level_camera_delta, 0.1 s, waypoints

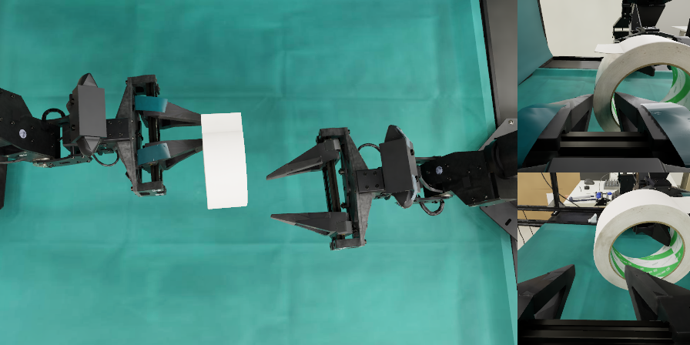R 42 613 105, -99 1 -10, -10 1 99, 45. L -49 617 190, 99 4 10, 10 1 -99, 20. Camera 780, 3 98 21, 100 -3 0

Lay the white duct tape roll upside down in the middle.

R501495503500501501499 L504493504500499498480
